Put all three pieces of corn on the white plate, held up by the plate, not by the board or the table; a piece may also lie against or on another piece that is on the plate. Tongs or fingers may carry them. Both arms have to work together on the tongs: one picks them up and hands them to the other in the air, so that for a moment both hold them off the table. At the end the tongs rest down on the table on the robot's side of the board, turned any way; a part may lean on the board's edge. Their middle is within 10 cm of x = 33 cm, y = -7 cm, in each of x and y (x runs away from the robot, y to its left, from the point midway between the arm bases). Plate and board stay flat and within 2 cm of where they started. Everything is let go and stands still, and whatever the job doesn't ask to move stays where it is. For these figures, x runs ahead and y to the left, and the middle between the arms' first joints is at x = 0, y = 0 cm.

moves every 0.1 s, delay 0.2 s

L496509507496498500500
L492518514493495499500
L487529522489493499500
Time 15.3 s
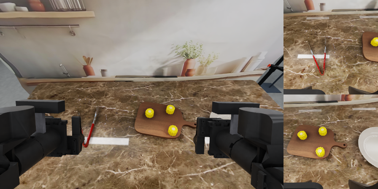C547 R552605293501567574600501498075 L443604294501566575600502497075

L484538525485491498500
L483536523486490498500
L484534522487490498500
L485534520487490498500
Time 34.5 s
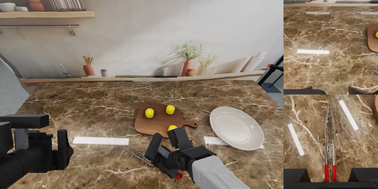C547 R522655283455588518545504589019 L436609285502569572600499499074

R498498501504498501490 L497507497496499501500
R499498501504498501490 L497507497497499501500
R499499501503498501490 L497506497497499501500
R499499501503498501490 L498506497497499501500
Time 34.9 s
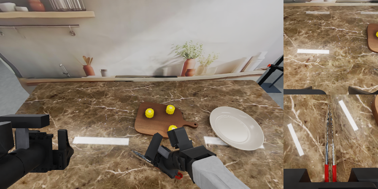C547 R522655283455588518544504590019 L436609285501570572600499499074

R498498501503498501490 L497506497497499501500
R498498501503499501490 L497506497497499501500
R499498501503499501490 L498506497497499501500
R499498501503499501490 L498506497497499501500
R499498501503499501490 L498506497497499501500
R498498501503499501490 L498506497497499501500
R498498501503499501490 L498506497497499501500
R499498500503499501490 L498506497497499501500
R499498500503499501490 L499506497497500500500
R499498500503499501490 L500506497
R499498501503499501490 L500506497
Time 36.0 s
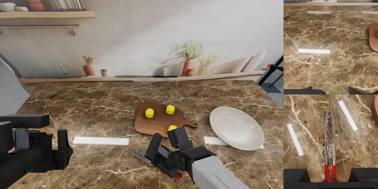C547 R522656283455587519544504590019 L435609285500570572600500500074

R498497501503499501490 L500505497
R498497501503499501490 L500505497
R499497501503499501490 L500505497
R499497501503499501490 L500505497
R498497501503499501490 L500505497
R499497500503499501490 L500505497
R499497500503499501490 L500504498
R499497500503499501490 L500503498
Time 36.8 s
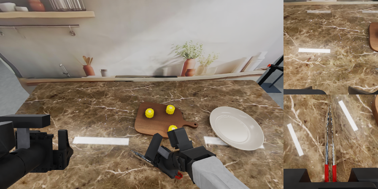C547 R522656283455587519544503590019 L435610285500571571600501499074

R499497501503499501490 L500502499
R498496501503499501490 L500502499
R498497501 L500502499
R498497501
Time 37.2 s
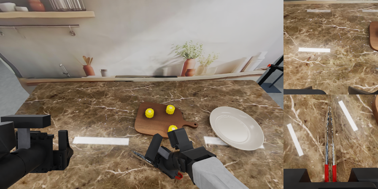C547 R522656283455587519544503590019 L435610285500571570600501499074

R499498501
R499498501
R499500500
R499503500
R499504500
R498503501
R498501502502499500540
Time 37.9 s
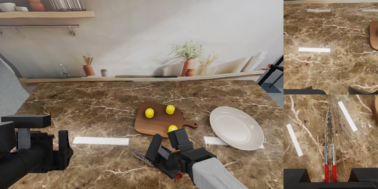C547 R522656283455587520544503590019 L435610284500571570600501499074

R498501502502499500540
R499501500501499500540
R499501500501499500531
R500501500500499500510
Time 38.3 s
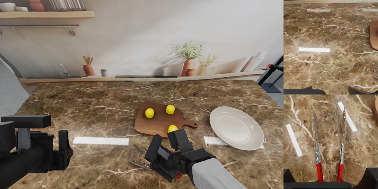C547 R521656283455587521544502590064 L435610284500571570600501499074

R500501499500499500507
hold
hold
hold
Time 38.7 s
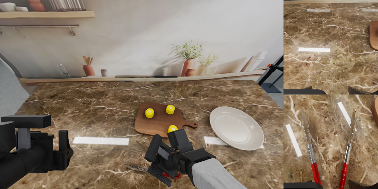C547 R521656283455587521544502590075 L435610284500571570600500499074

hold
R501490499501499501500
R502478498501499502500
R504458497502500504500
R505442499502501505500
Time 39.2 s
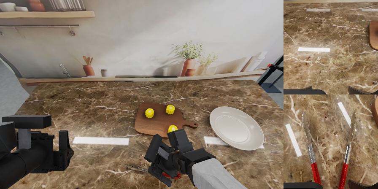C547 R522656283455587520543501590075 L435611284501572570600500499074

R509439507503508506500
R512446510502514506500
R514466510500520505500
R514481511497523505500
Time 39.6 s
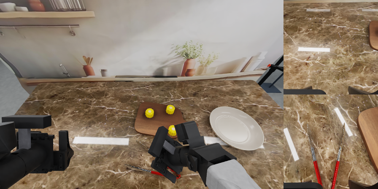C547 R523640286452583528546497589075 L435611284501572570600500499074

R515490515498526504500
R516492522500528504500
R516492528502529503500
R516492531503530503500
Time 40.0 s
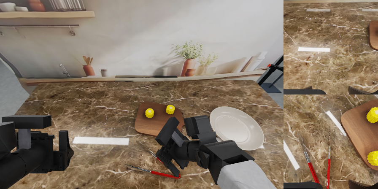C547 R527634289455582536562499578075 L435611284501572570600500499074

R516493533504530503500
R516494534504531503500
R517495534504531503500
R517495534504531503500
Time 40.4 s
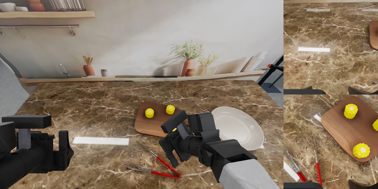C547 R532633296467580550582499557075 L435611284501572570600500499074

R517497537504531503500
R517500538504531503500
R513500530504524503500
R510504525503518503500
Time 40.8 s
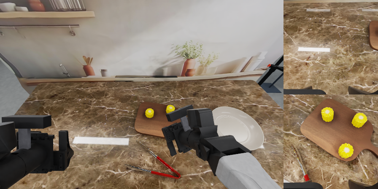C547 R535634305480579558594499534075 L435611284501572570600500499074

R507505522503513502500
R505507522503511502500
R504507521503509502500
R504504519503508502500
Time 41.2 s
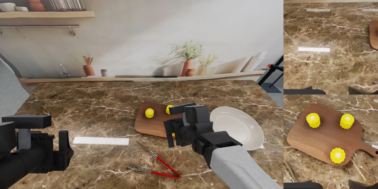C547 R537637310487578561598499522075 L435611284501572570600500499074

R503503517503507502500
R503503516502506502500
R503503516502506502500
R503503516502506501500
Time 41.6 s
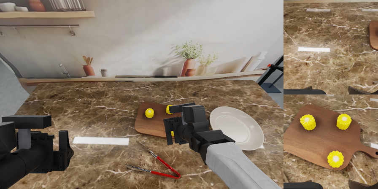C547 R538639312489577562598499518075 L435611284501572570600500499074

R503501514502506501500
R503499512502505501500
R502498510502504502500
R502498509502503502500
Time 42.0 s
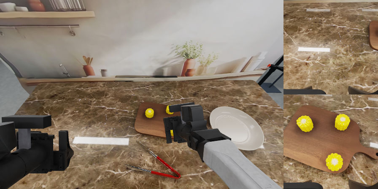C547 R538640314491577563599499515075 L435611284501572570600500499074

R501498508502503501500
R502499508501503501500
R502499507501503501500
R502499507501503501500
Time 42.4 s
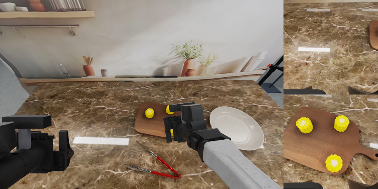C547 R538640315491577564599499515075 L435611284501572570600500499074

R501499507501503501500
R501499507501503501500
R501499507501503502500
R501499507501503502500
R501499507501503502500
R501499506501503501500
R501499506
R501499506
R501499506
R501499506
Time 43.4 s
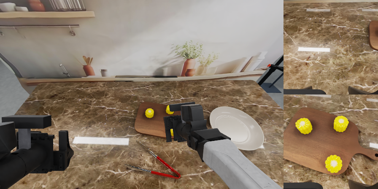C547 R538640315491576564599499514075 L435611284501572570600500499074

R501499505
R501499505
R501499504
R501500503
R501500503
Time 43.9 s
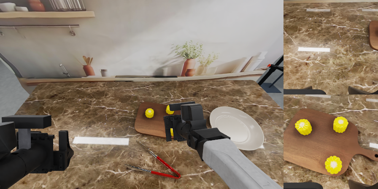C547 R538640316492576564599500513075 L435611284501572570600500499074

R501500502
R501500502
R501500502
R502505507
R502510512
R503519520
R503524525
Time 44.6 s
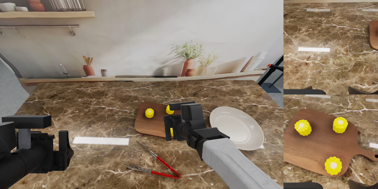C547 R538641317492576564599500513075 L435611284501572570600500499074

R501524525
R499519523
R498512518
R498507515
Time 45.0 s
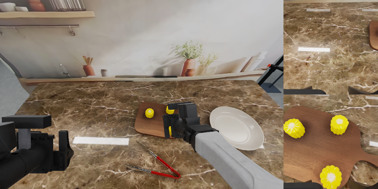C547 R539650324493578563599500512075 L435611284501572570600500499074

R499503511
R499502508
R499501506501499501460
R500501504500499501460
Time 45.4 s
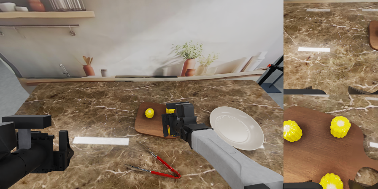C547 R538652327493576564599500512075 L435611284501572570600500499074

R500501503500499501460
R500501501500499500460
R500501501500499500462
R500501501500499500462
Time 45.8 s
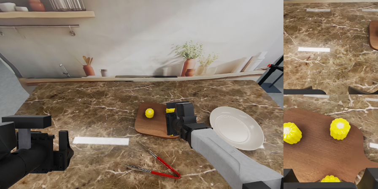C547 R539652328493576565599500511039 L435611284501572570600500499074

R500501501500499500462
R500489499
R499477498502499500490
R504459496503500501490
R509443492504502501490
R522442493504505501490
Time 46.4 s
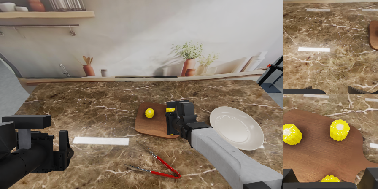C547 R539650328493576565599500511039 L435611284501572570600500499074

R533448496504507501490
R534466494501508500490
R538487491497508500490
R538497490495508500490
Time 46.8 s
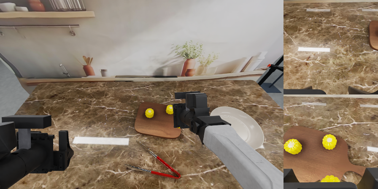C547 R548634330498571571600500504039 L435611284501572570600500499074

R536497492496508501490
R539496497498509501490
R539498499498509501490
R535502499497508501490
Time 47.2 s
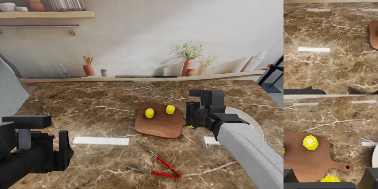C547 R559633329504572569600500495039 L435611284501572570600500499074

R537506499496508501490
R538508498496509501490
R536507498496508501490
R537506498496509501490
